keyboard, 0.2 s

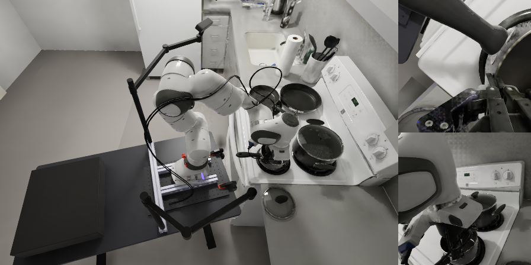R 346 930 521, 1 100 3, 72 -3 70, 5. Camera 1004, 0 80 60, 100 0 0

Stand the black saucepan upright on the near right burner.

> f4 w1 x5
